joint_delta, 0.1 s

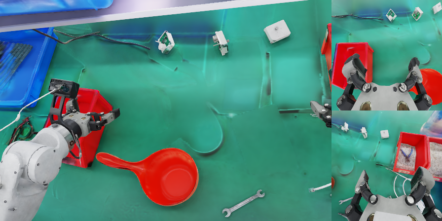R joints -96 -44 104 -118 -43 -4 48, 467 -354 221, 82 19 -54, 25 -97 3, 120. L joints 89 -59 -81 -127 63 17 -56, 449 236 208, 79 -13 -59, -16 -99 1, 120. Camera 147 -203 857, 39 32 -86, 13 -95 -30

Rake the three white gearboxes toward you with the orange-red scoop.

L515506493491492492502460
